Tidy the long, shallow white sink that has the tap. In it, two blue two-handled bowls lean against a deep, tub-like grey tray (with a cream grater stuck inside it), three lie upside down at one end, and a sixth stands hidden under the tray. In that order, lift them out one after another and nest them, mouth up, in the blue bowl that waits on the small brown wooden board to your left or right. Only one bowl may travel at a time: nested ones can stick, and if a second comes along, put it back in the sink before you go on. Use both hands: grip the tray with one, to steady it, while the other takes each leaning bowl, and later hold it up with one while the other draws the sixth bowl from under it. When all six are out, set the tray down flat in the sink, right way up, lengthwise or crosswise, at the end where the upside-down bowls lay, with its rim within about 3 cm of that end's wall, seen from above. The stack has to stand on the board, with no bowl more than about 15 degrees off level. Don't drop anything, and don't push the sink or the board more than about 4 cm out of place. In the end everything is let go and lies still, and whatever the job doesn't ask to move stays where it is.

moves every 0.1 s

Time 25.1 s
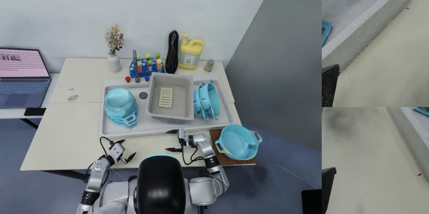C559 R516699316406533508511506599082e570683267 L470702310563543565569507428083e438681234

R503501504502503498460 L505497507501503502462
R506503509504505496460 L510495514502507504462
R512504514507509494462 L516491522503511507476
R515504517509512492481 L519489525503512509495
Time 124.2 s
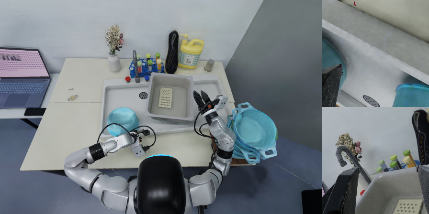C559 R545639353463489592578551537044e570675281 L486701325537581545417551476078e429657279

R454492506501494514500e469513522 L508501508507492488500
R453490505501494514500 L508502508507490487500
R459489503501494512500 L506501507507491488500
R459488501500493511500 L504499507508491488500
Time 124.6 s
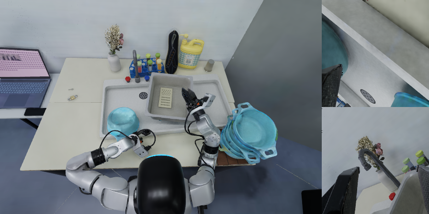C559 R533638356461485591564566539044e560679287 L488703326542573554429563470078e429662277

R455486499499492513500 L501500506508490487500
R459485497499492511500 L502500504507491489500
R459483494499491512500 L499498504507490488500
R455481492498490513500 L496497503508489487500
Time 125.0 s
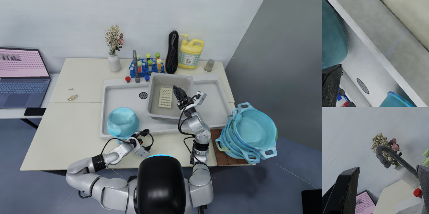C559 R523636357460483590553576538044e552680290 L487705327544565562440573466078e428665273

R460482491499490511500 L495497502506491489500
R461481490499490511500 L492493503508491489500
R457479489498489513500 L489493501508489487500
R460480489499490511500e468494508 L489494499506491489500
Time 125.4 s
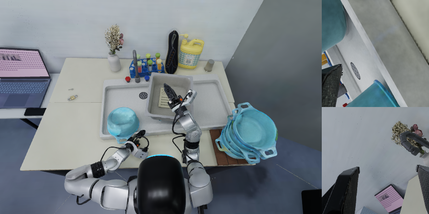C559 R512633356454481587535586537044e542680292 L483706326543555571456582463078e427668267

R461480492498490510500e468492507 L487491499507491490500
R458479494498490511500 L484491497507490489500
R461479495499491510500 L485493495506490489500
R464481500500493507500 L480490491507489488500e495498474
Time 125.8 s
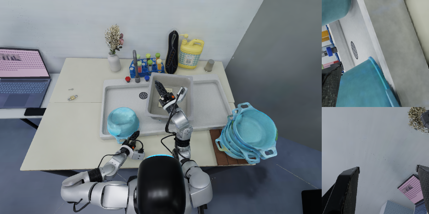C559 R501628356450480584516593532044e531677294 L477705324539545581473589463078e426668260

R464480503501494505500 L474490485507487486500
R470483500502495502500 L481490489506491490500
R480487496504496500500 L486487491506493492500
R486488491505497499500 L487489488505494493500
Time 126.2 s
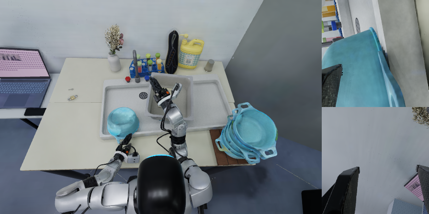C559 R496627359449480584511595529044e528674295 L469704320532536587488593466078e424666252

R486486490506497499500 L485493483503493493500
R487486489505497498500 L488492487504494493500
R486486489506496498500 L491493490503496495500
R489489491504497499500 L496495494502498497500
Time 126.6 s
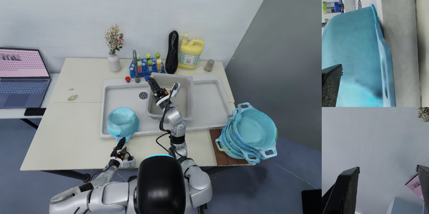C559 R494626358448479583512594532044e527674295 L463703316527532591495595468078e423662248

R494493494503498500500 L499496494502499497500
R497495496 L499497492501499497500
R499497498 L497498491500499497500
L498497492500499497500
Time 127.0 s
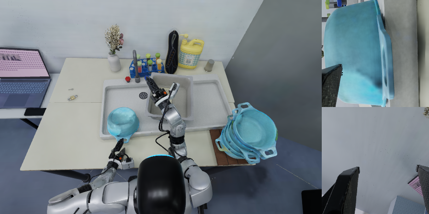C559 R492624356446477581511593534044e527673296 L461702314525530592498595469078e423660246

L498497492501499497500
L498498491501499497500
L500499493
L502499496
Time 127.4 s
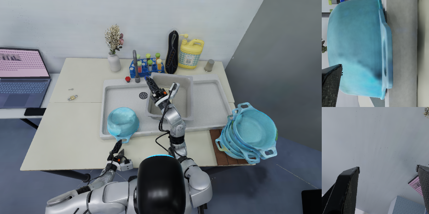C559 R492624356446477581511593534044e527673296 L460701312524528593500596471078e423658245

L502500497
L502500497
L502500497
L502501497e501501495
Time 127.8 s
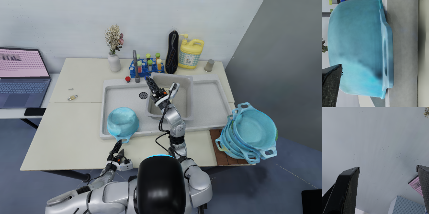C559 R492624356446477581511593534044e527673296 L460701312524529593501596470078e423658245

L503500498e501502495
L503499499
L502499500
hold
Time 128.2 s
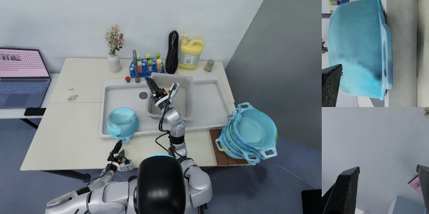C559 R492624356446477581511593534044e527673296 L460701312525528593501596471078e423659244

hold
hold
hold
hold
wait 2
